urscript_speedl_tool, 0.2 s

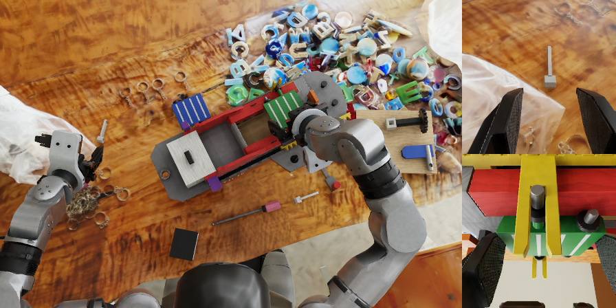R 111 741 248, -25 83 50, -90 -1 -44, 68. L -284 795 203, 13 66 74, 98 2 -20, 42. Camera 846, 0 97 23, 100 0 0

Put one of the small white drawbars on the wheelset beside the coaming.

speedl(in_tool([0.000, 0.000, 0.000, 0.00, 0.00, 0.00]), a=5) # right
rq_move(169) # right
speedl(in_tool([-0.010, 0.000, 0.024, 0.00, 0.00, 0.00]), a=5) # left
rq_move(125) # left
